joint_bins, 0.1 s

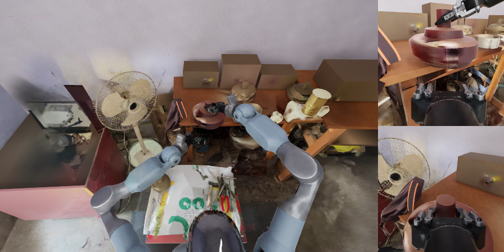R joints -109 -62 73 64 125 -20 -13, 802 -108 638, 75 48 -45, 54 -84 0, 45. L joints -23 -53 45 -96 -91 27 -24, 690 -42 512, 76 -56 -34, -59 -81 0, 44. Camera -41 58 1379, 68 -4 -74, -7 -100 -1

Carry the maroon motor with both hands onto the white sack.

128 128 128 129 128 128 129 0 127 124 129 134 129 127 129 109
